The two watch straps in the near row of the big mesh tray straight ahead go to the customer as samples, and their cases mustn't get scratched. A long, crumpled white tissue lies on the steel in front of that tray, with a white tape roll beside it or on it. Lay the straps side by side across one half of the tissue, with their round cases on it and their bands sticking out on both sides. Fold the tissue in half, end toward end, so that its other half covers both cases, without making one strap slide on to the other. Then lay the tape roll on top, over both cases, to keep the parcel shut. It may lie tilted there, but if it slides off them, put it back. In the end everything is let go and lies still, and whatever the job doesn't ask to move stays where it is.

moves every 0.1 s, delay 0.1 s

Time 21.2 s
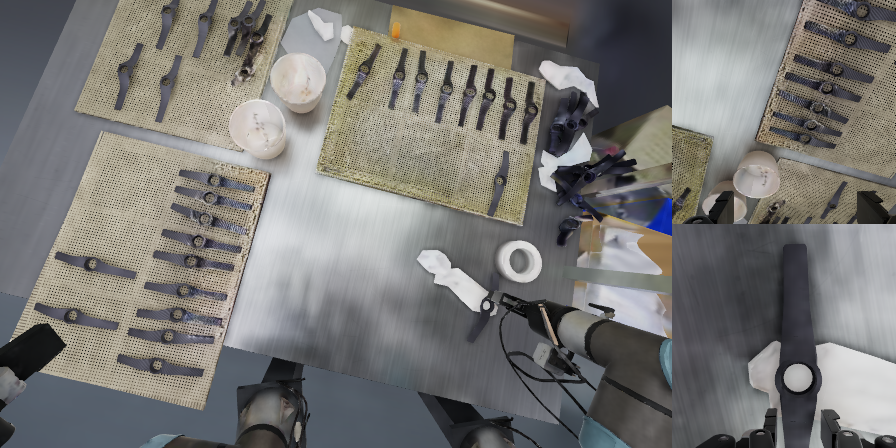C583 R614637214504600507411500545035 L442542236497588547400501491088

R512469575498497501500
R514482590498497501500
R515493598497497501506
R516500603497497501506
R516504605497497501508
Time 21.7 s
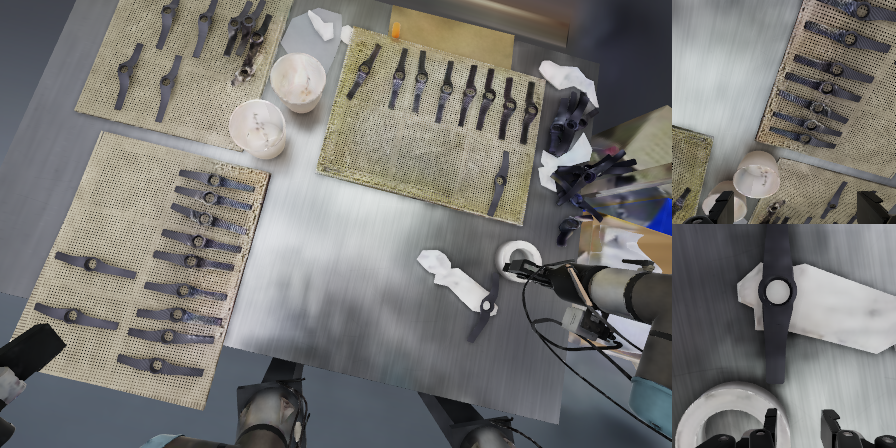C583 R618628239502600505409500542035 L442542236497588547400501491088

R516506605497496501508
R516507605498496501505
R516507605498496501500
R517507605498496501500
R516506605497496501500
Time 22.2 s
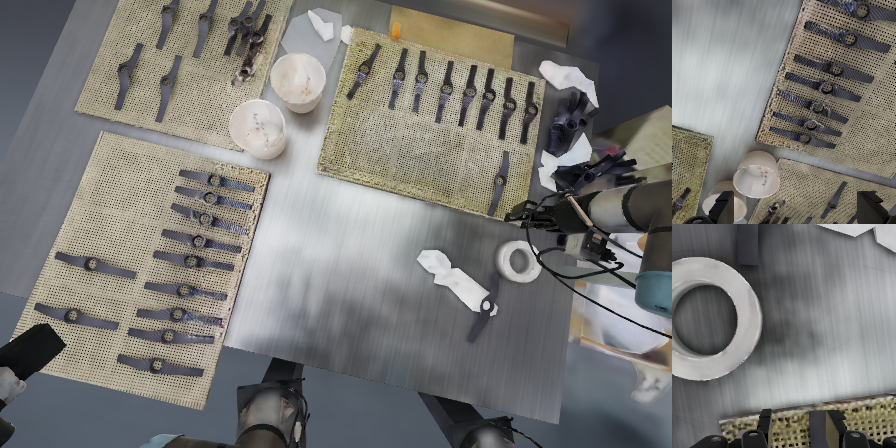C583 R624630271501600503408500539044 L442542236497588547400501491088

R515506598497496501500
R513505590498497501500
R510504571498497501500
R507503554
R504502535
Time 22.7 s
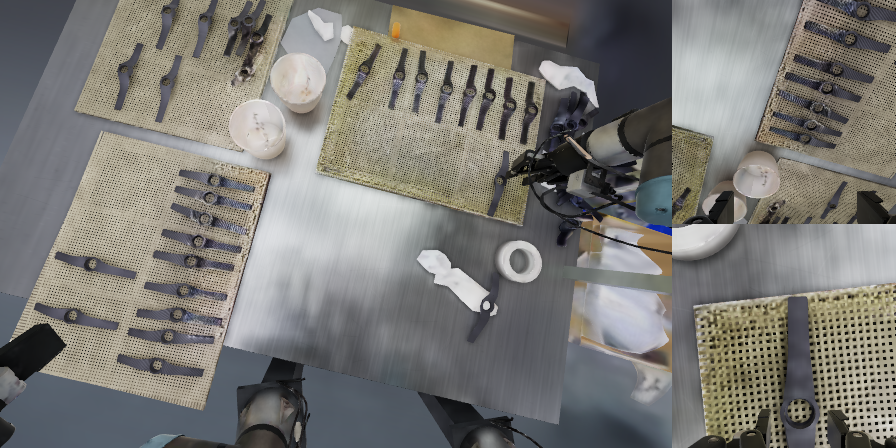C583 R629631297500600500407500536045 L442542236497588547400501491088

R502501521
R500501511
R499500506
R499500503
R499500501
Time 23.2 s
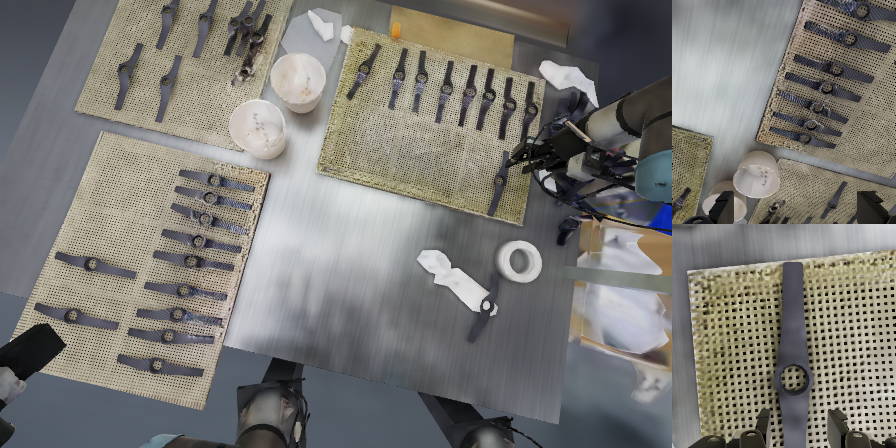C583 R630632302500600500406500535045 L442542236497588547400501491088

R499500500
hold
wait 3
R501506501
R503511503
R504519505
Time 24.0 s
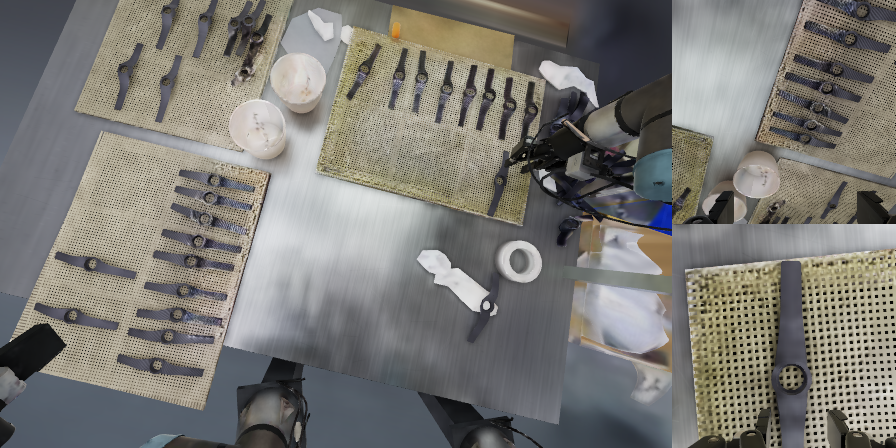C583 R630632303500600500406500535045 L442542236497588547400501491088

R505526506500499500500
R505527505
R504525504
R503523502
R502521501
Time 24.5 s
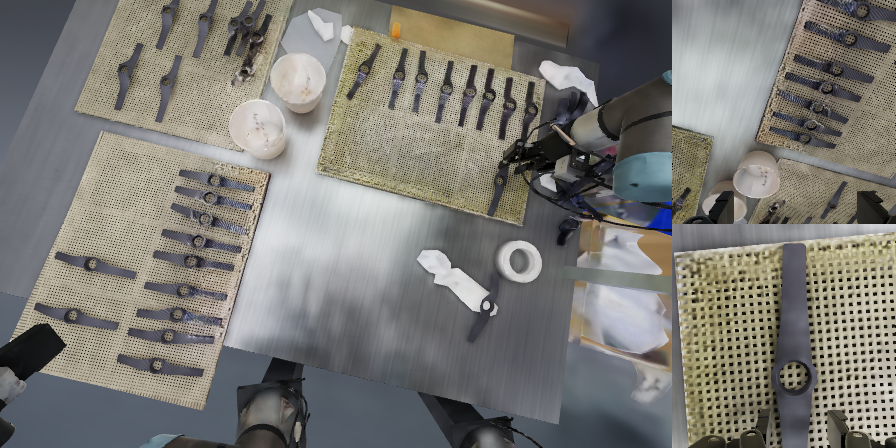C583 R630639304500600500406500534045 L442542236497588547400501491088

R502516500
R501511500
R501506500500500500460
R501503500500500500460
R501501500500500500460
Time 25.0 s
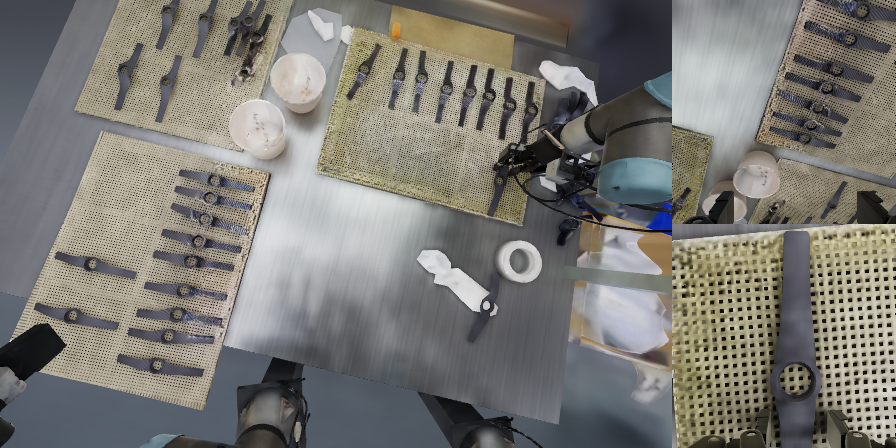C583 R631643304500600500406500534045 L442542236497588547400501491088

hold
R501500500500500500469
R501499500500500500475
R500499500500500500476
R500492500500500500476
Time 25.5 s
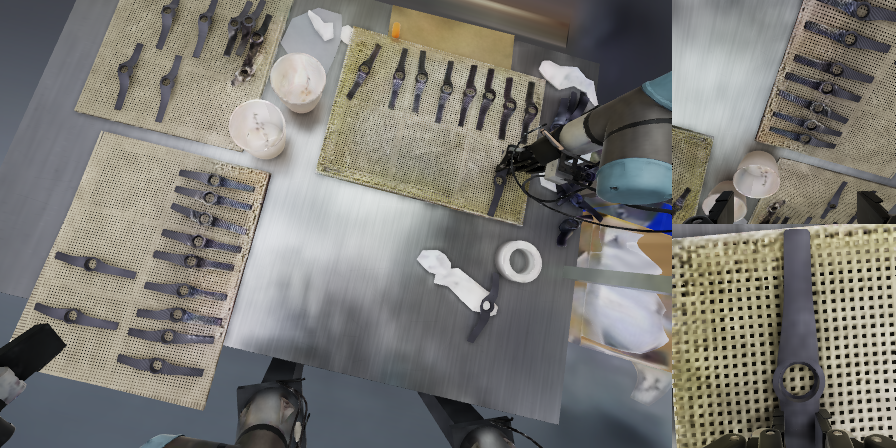C583 R631643304500600500406500534024 L442542236497588547400501491088

R500485500
R499464497
R498443494
R491440470500501500490
R484444446500502500490
R477462422500503500490
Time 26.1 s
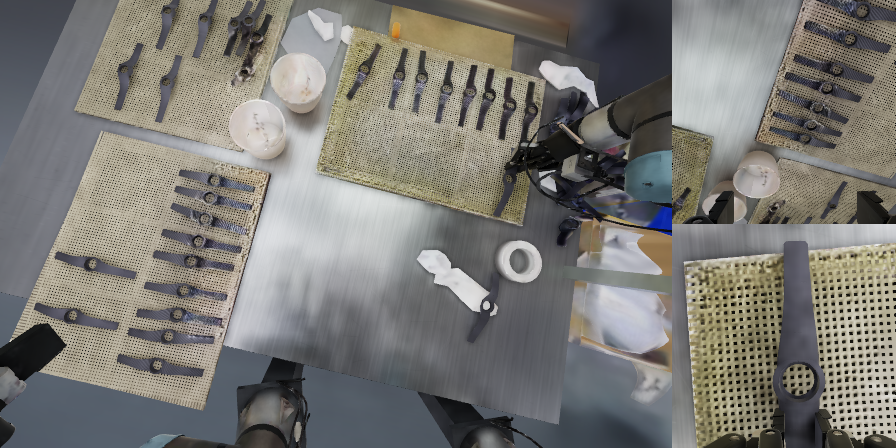C583 R630633301500600500406500534024 L442542236497588547400501491088

R472479405500504500490
R469491396501505500490
R467499390501505500490
R466503388501505500490
R466506387501505500490
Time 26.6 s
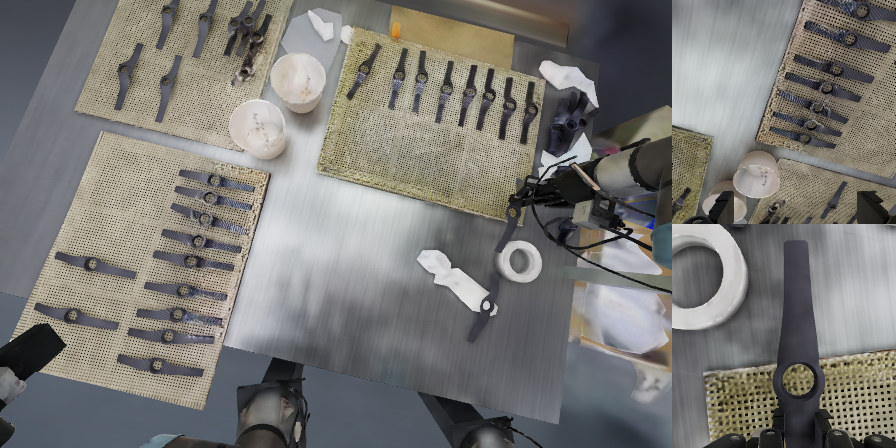C583 R621627271500600499408500538024 L442542236497588547400501491088

R466507386500505500490
R466507386500505500490
R468507393500505500490
R470507400500505500490
R476505420501504500490
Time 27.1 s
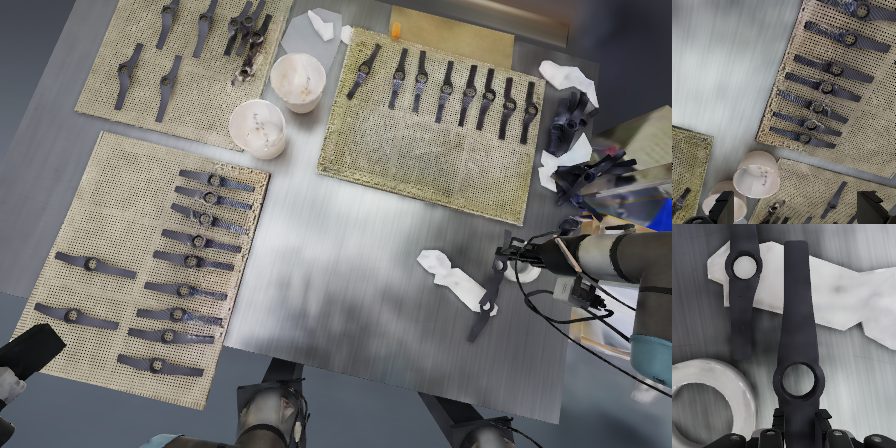C583 R611629237499600499410500543024 L442542236497588547400501491088

R481504438
R487502459
R492501476
R496500487
R498500494
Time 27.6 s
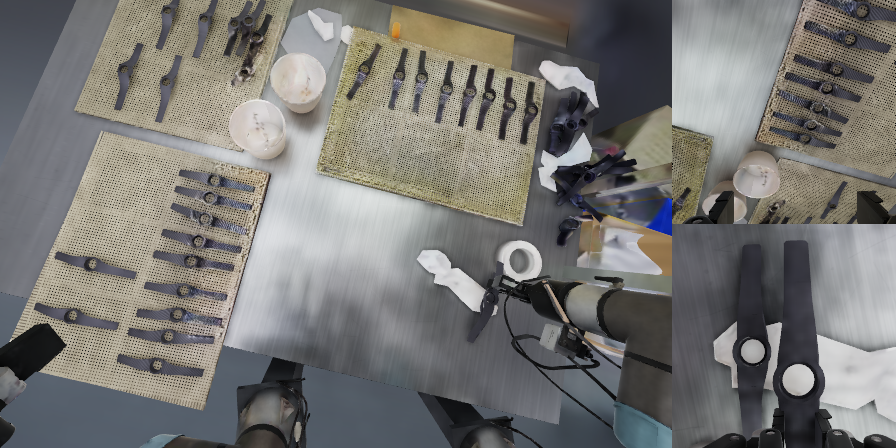C583 R606630222499600500411500545024 L442542236497588547400501491088

R499499498
hold
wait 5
R500508500
R500515500
R500527499
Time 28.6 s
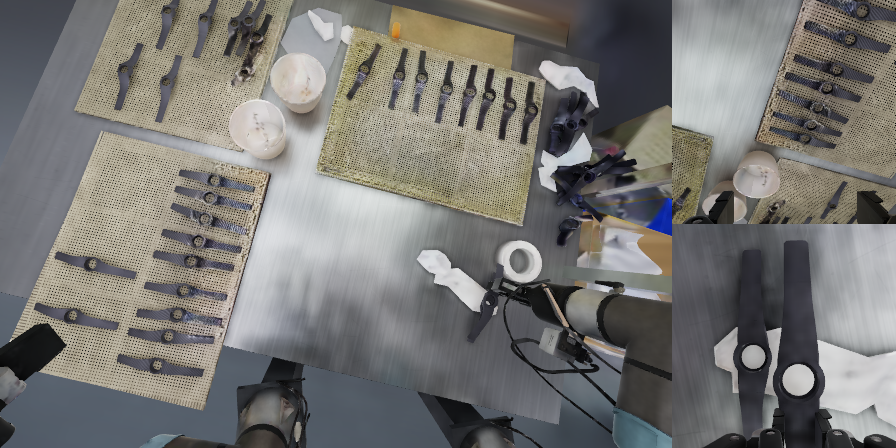C583 R606630222500600501411499545024 L442542236497588547400501491088

R499537499
R499536499
R499532499
R500523499
R500515499
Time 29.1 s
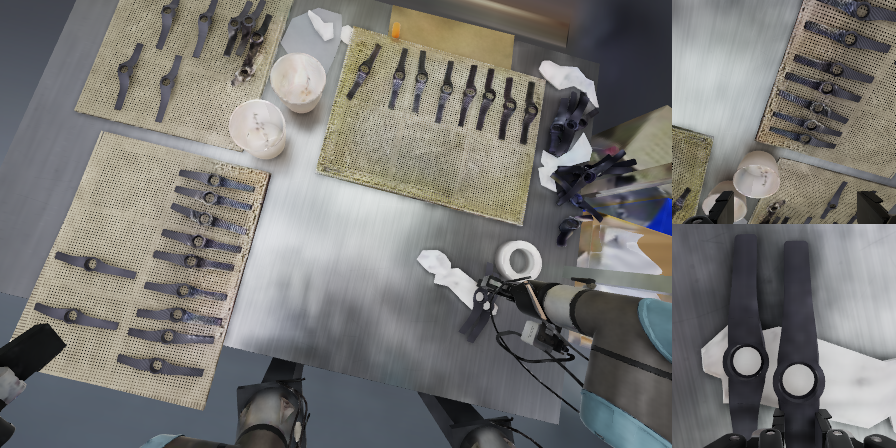C583 R606640222500600501411499545024 L442542236497588547400501491088

R500508499499500500514
R500504499499500500510
R500502499499500500510
R500501499499500500510
R500501499500500500507
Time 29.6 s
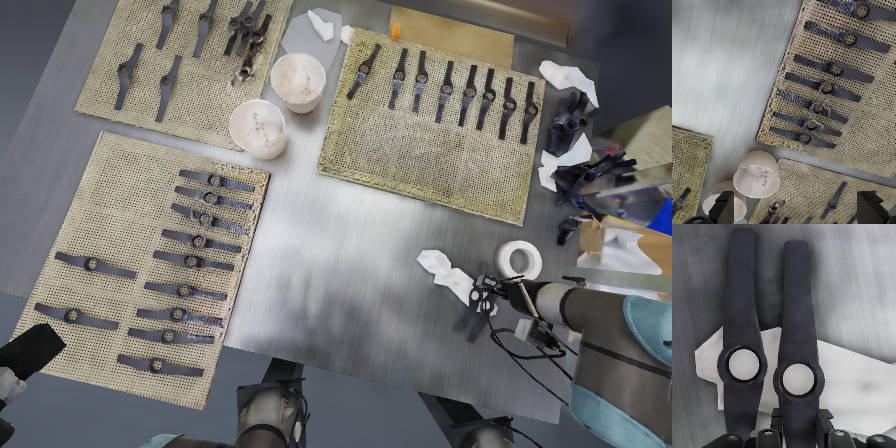C583 R606642222499600500411499545035 L442542236497588547400501491088

hold
hold
hold
R500493500
R500487500
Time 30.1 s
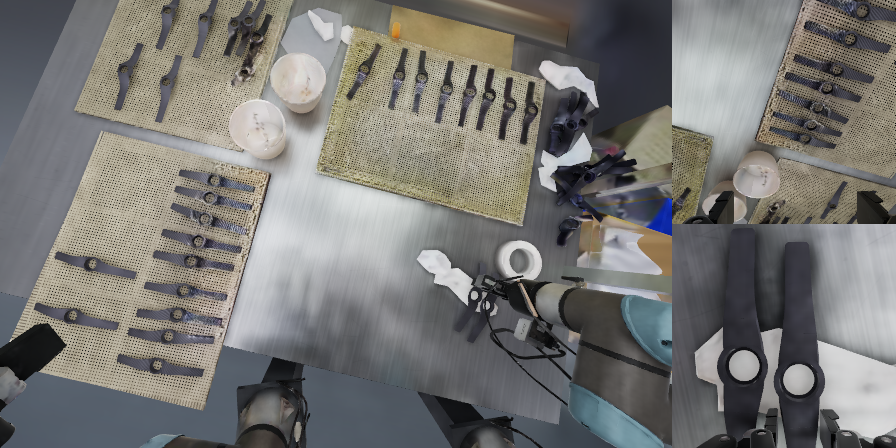C583 R606642222500600500411500545034 L442542236497588547400501491088

R497468502
R493452505
R472455516496502489494
R452462526492504478494
R433478536489506468489
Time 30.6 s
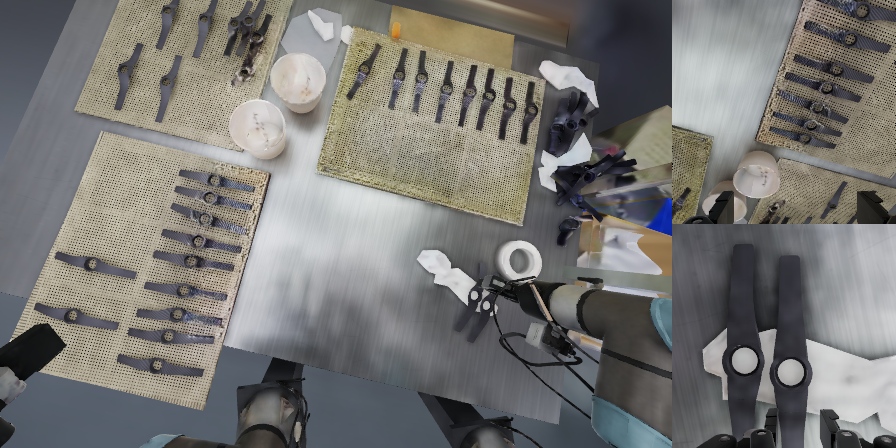C583 R602632224504600498411504546034 L442542236497588547400501491088

R419492543487507462489
R411502547487507460488
R406508549487507458489
R411510546488506461489
R416510542489506463490
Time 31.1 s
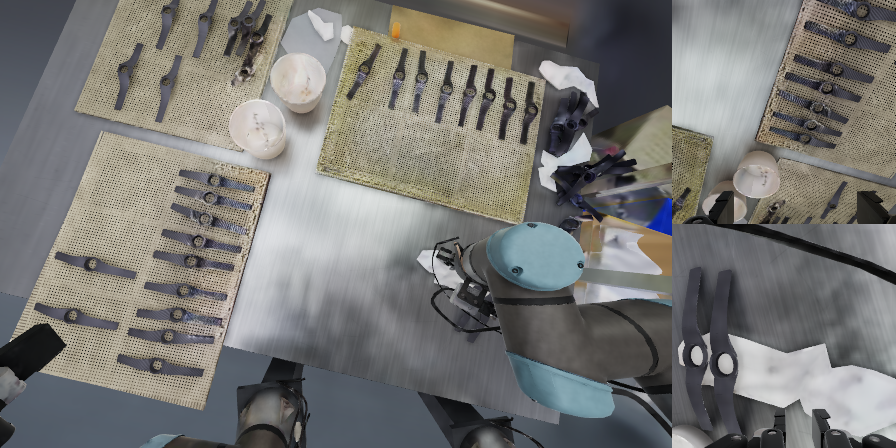C583 R578631237540589481425544548018 L442542236497588547400501491088

R433509533492504471494
R448507525494503477495
R466504516496502485500
R480503510497501491500
R489501505499501496500
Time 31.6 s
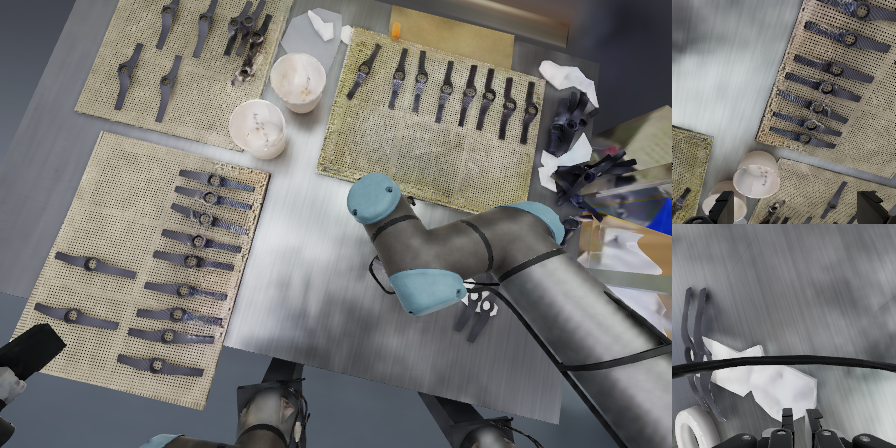C583 R562633245560575473440565547012 L442542236497588547400501491088

R495501503
R497500501
hold
hold
hold
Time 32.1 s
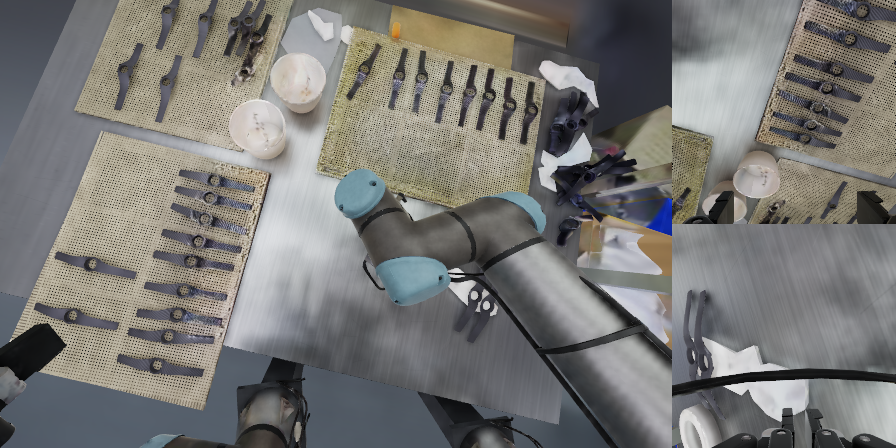C583 R560633246562573472442567547012 L442542236497588547400501491088

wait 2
R503505499
R505509498
R509518496
R513526494
R514526493
R513524493
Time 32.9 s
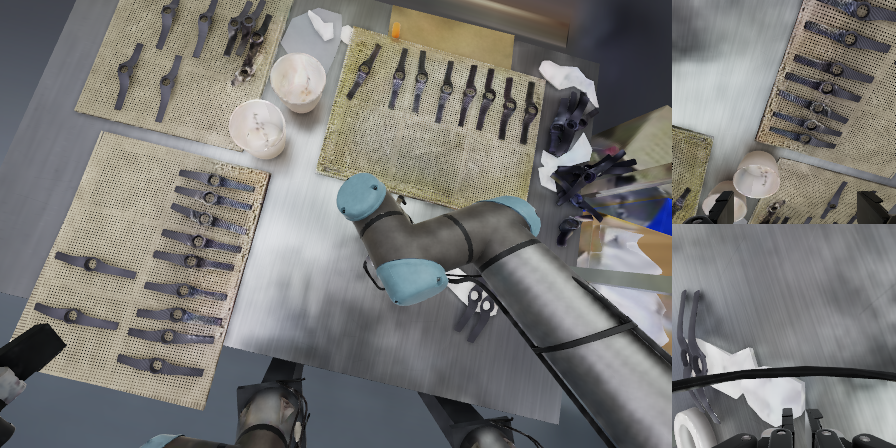C583 R562638245561574472442566547012 L442542236497588547400501491088

R512519493
R511515494
R508511495
R506507497
R504504498
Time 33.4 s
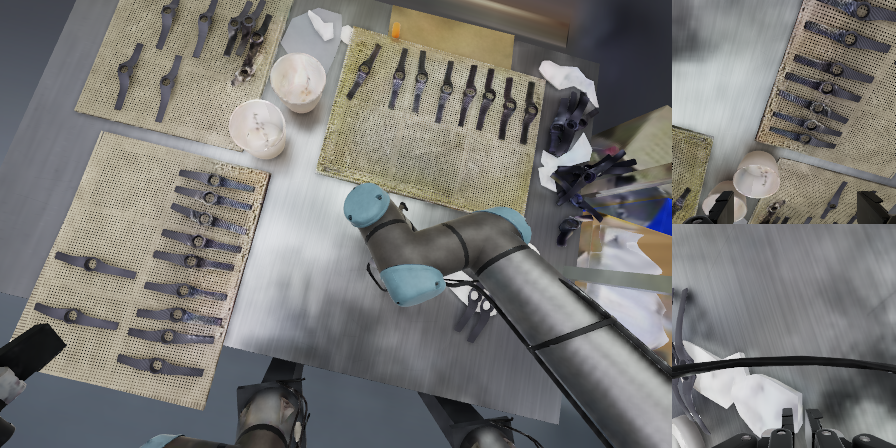C583 R564642244561574472442566547012 L442542236497588547400501491088

R503502499
R502501499499499499488
R501500500499499499488
R501500500499500499488
hold
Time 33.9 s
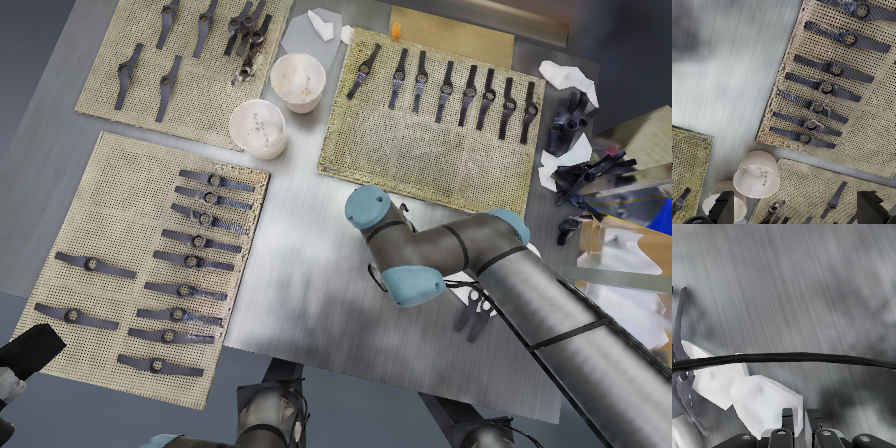C583 R565643243562573472442567546002 L442542236497588547400501491088

hold
hold
hold
hold
hold
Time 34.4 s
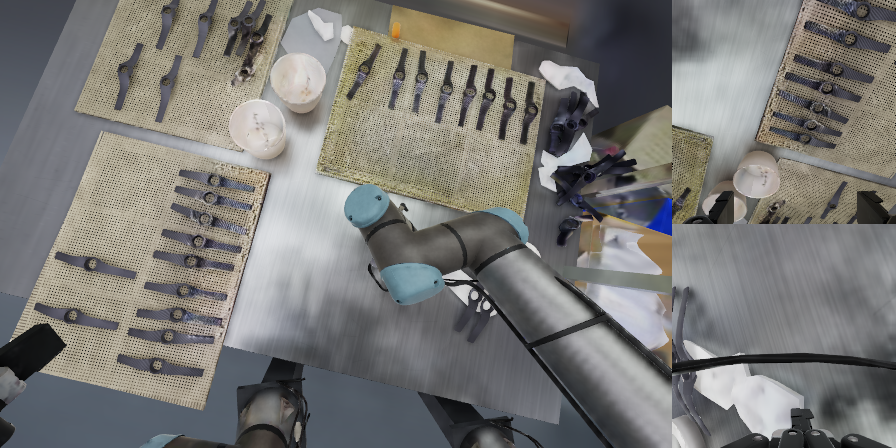C583 R565643243562573471443567546000 L442542236497588547400501491088

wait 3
R500500500500499501514
R500500500500499501513
R500500499500499501513
R500499499500500500513
hold
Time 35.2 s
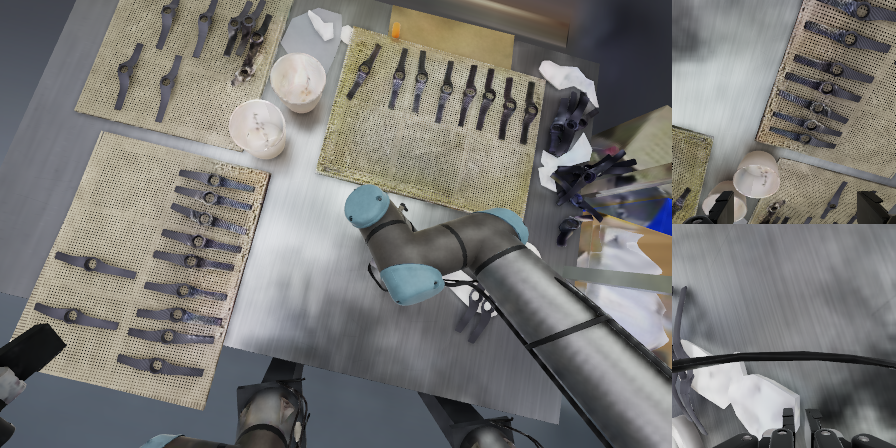C583 R565643243562573472442567546014 L442542236497588547400501491088

hold
hold
hold
hold
hold
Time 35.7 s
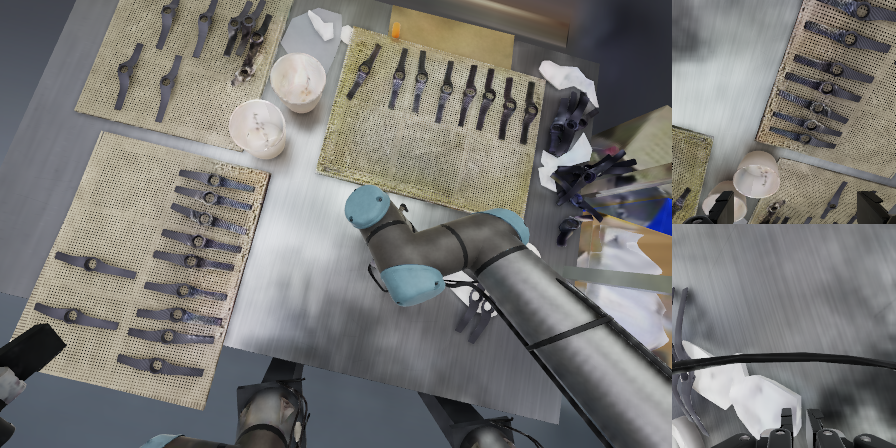C583 R565643243562573471442567546014 L442542236497588547400501491088

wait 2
R502502499
R504504497
R504504497
R504504497
R503502498
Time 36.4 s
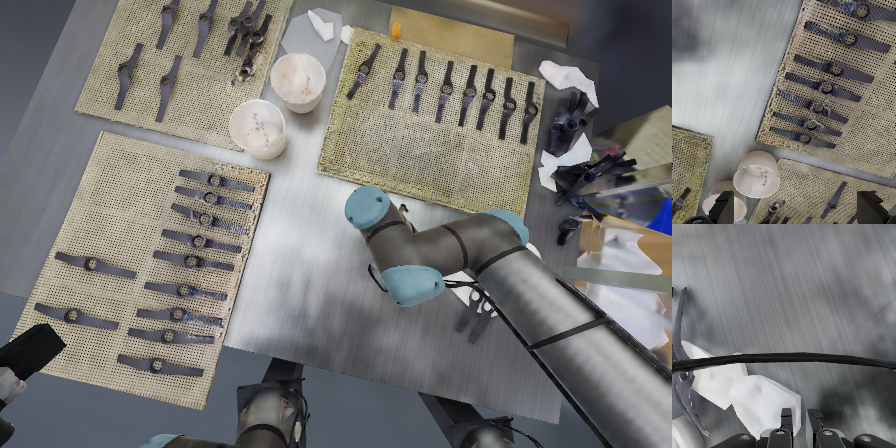C583 R566643243562573472442567546014 L442542236497588547400501491088

R502501499
R501500499500500500486
R501500500500500500486
R500499500500500500486
hold
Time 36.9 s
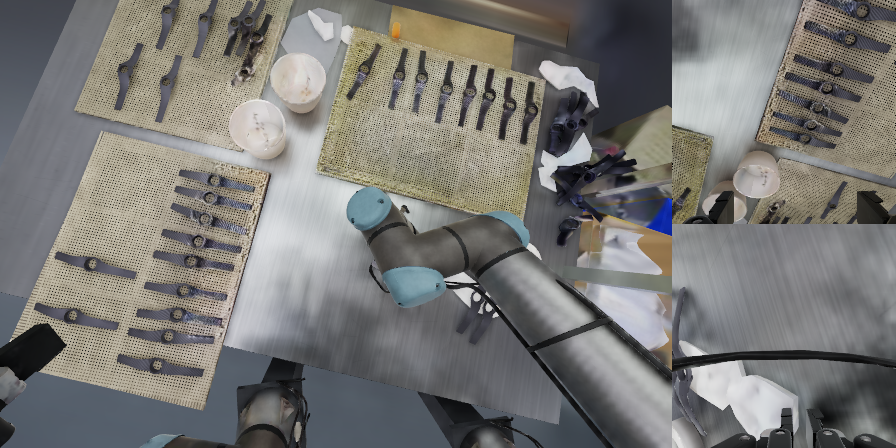C583 R566644242562573472442567546003 L442542236497588547400501491088

hold
hold
hold
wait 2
R499495501500500500515
R499490500500500500515
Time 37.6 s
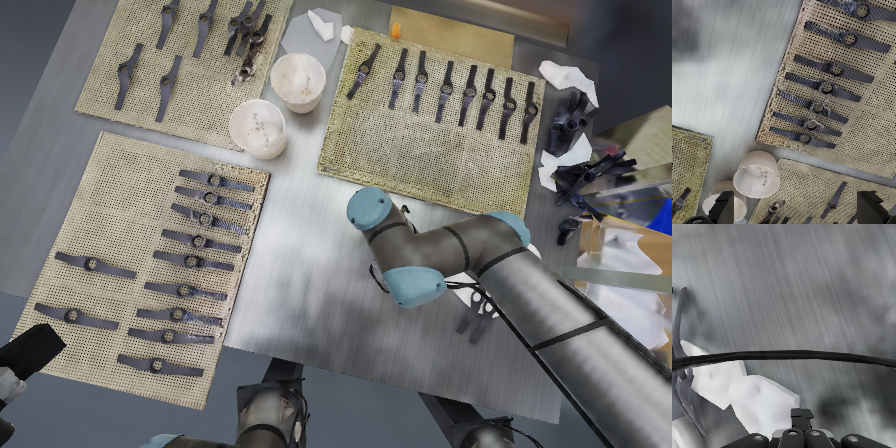C583 R566643243562573471442567546000 L442542236497588547400501491088

R501493499500500500515
R503497497500500500515
R505502496
R506507495
R506507496
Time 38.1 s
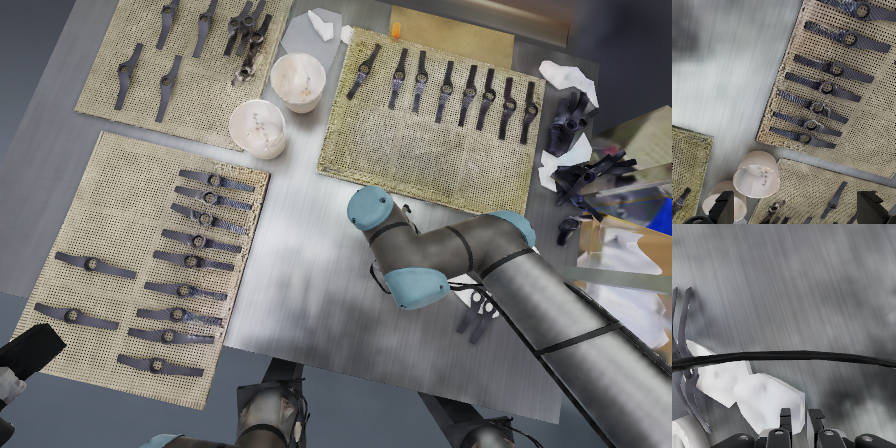C583 R566642242562573472442567546015 L442542236497588547400501491088

R504505497
R503503498
R502502498
R501501499
hold
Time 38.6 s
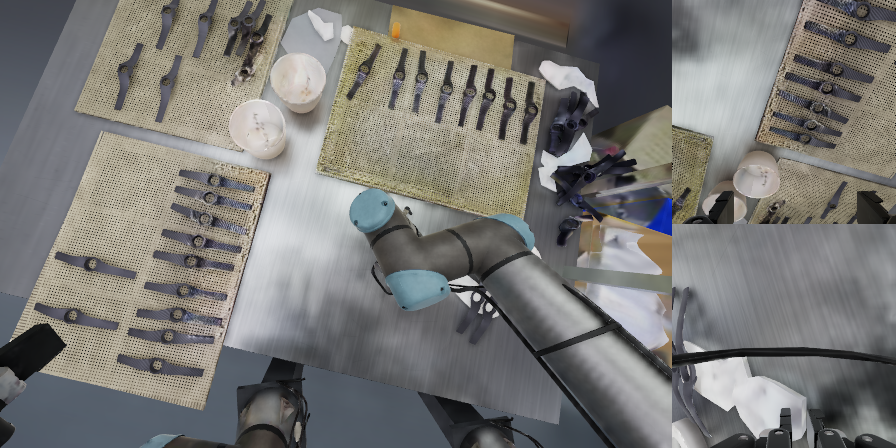C583 R567643241562573472442567546015 L442542236497588547400501491088

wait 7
R501502499
R502503499
R502503499
R502502499
R501501499500500500485
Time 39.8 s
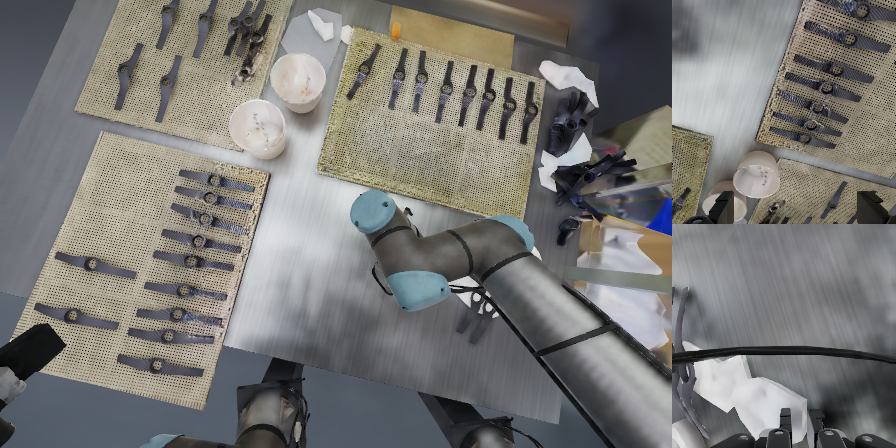C583 R568644241562573472442567546015 L442542236497588547400501491088

R501501499500500500485
R500500500500500500485
hold
R500499500500500500492
R500499500500500500492
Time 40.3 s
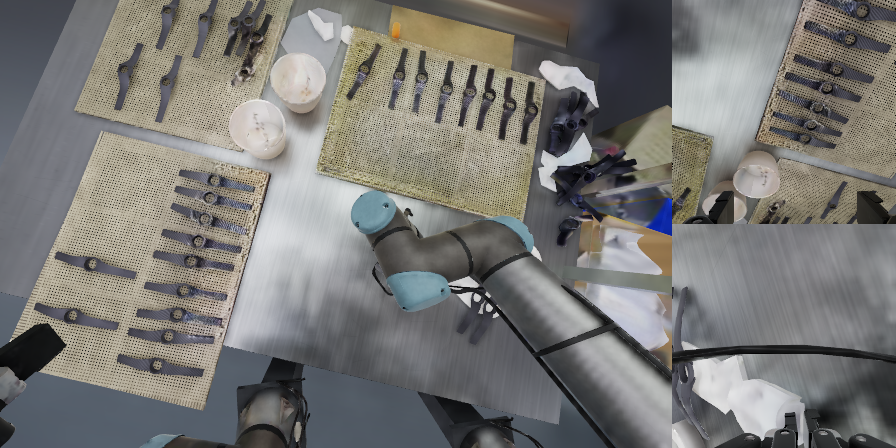C583 R568644241562573471442567546009 L442542236497588547400501491088

R500499500500500500492
hold
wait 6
R500497500503500503492
R500493500505500506492
R501483498510500513492
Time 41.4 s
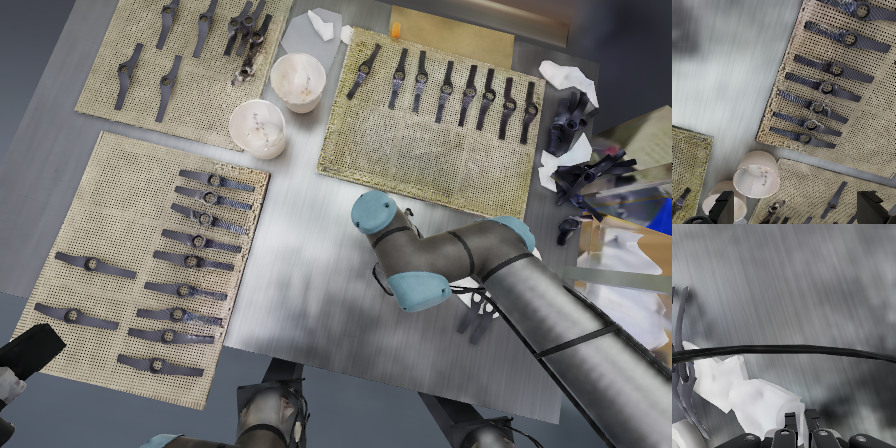C583 R568643241561574472441566547009 L442542236497588547400501491088

R503474497515500519492
R505467495519500524492
R507462493522500527492
R510460491523500529492
R513459489524499530492
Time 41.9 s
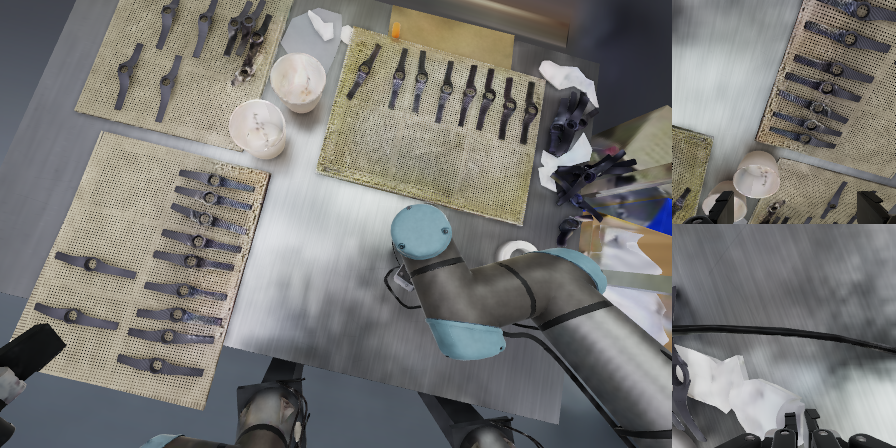C583 R570634240543589487430542557009 L442542236497588547400501491088

R516460487525499531492
R518461485525499531492
R520464483525499531492
R522466481525500531492
R525468479525500531492
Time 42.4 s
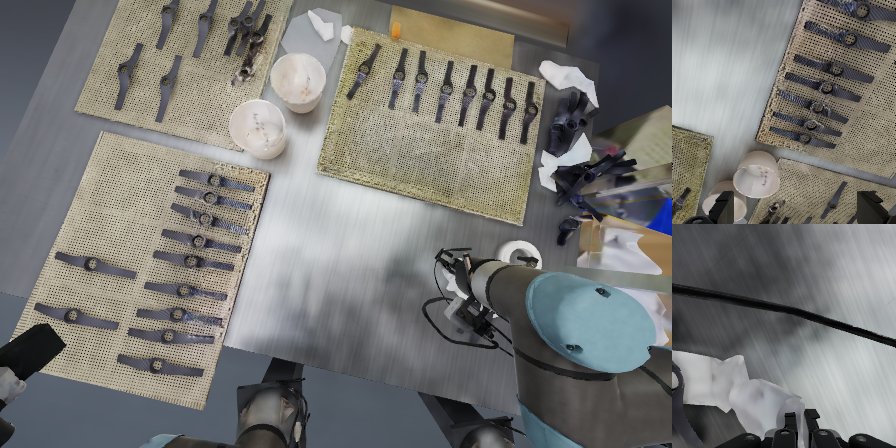C583 R574624236515598509422506563009 L442542236497588547400501491088

R527470477525500531492
R529474475526500531492
R530477474526500531492
R532481473526500531492
R533483472526500531492
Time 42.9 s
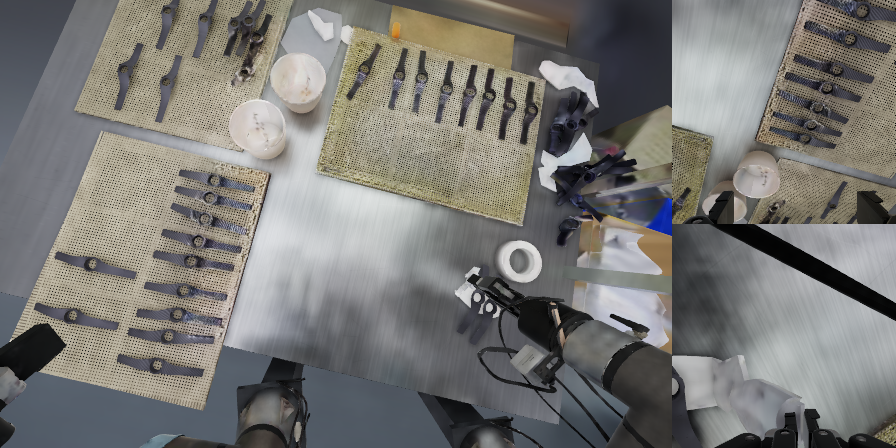C583 R583615229483592534427465559009 L442542236497588547400501491088

R535487471526500531492
R536491471526500531492
R537495471526501531492
R538499471527501531492
R539503472527502531492
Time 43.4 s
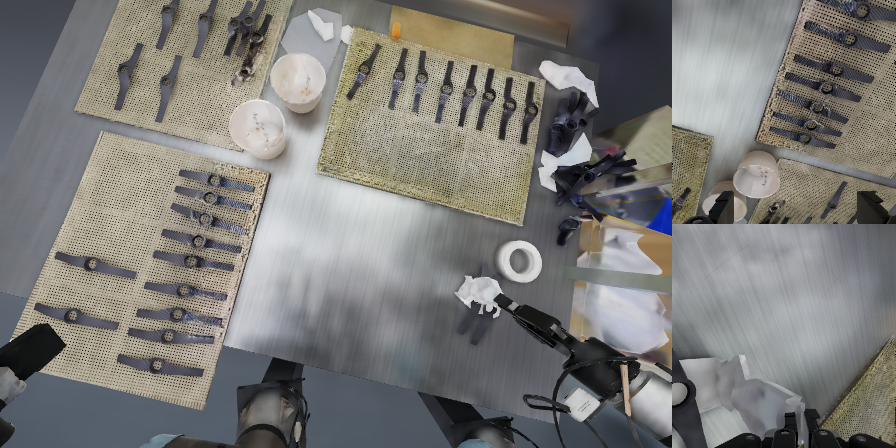C583 R595612219453568556446427543009 L442542236497588547400501491088

R539507472527503531492
R539511473527503532492
R538516472527503532492
R537521473527503533492
R536524474527503533492
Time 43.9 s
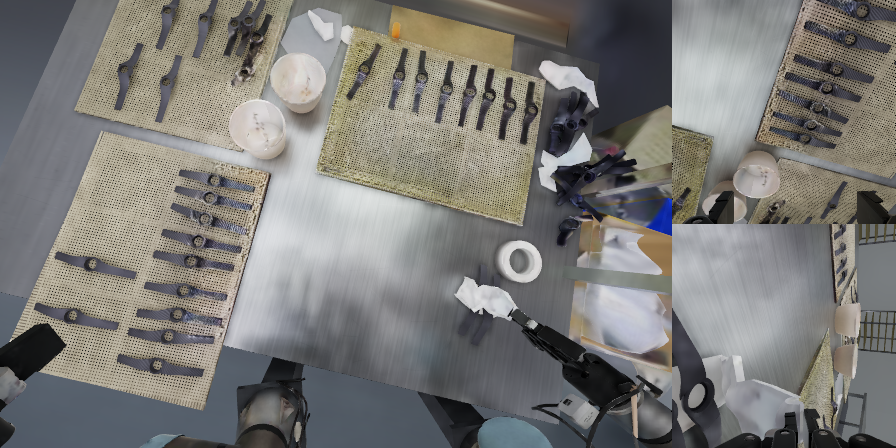C583 R606616210438535570473406523009 L442542236497588547400501491088

R530522478524502528492
R523519483519502523492
R515513489513502515492
R508508493508501509492
R504504496504501505518
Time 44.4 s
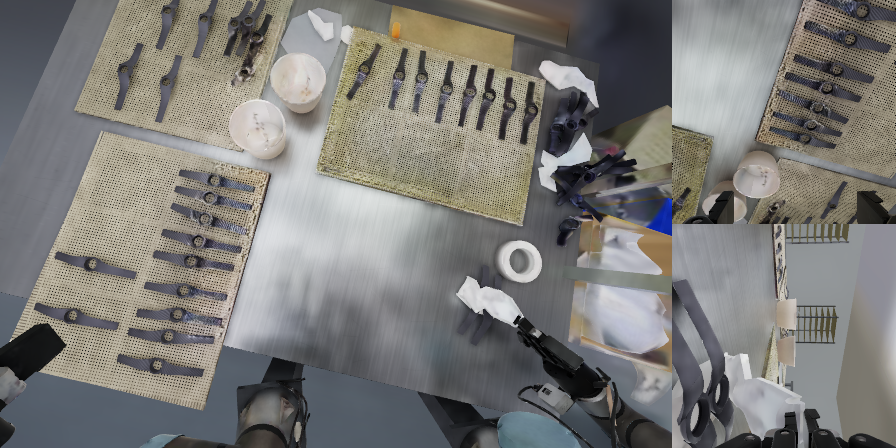C583 R613622205434504575497400502008 L442542236497588547400501491088

R502502498502500502518
R501500499501500501518
R500500500501500501518
R500500500500500501509
hold
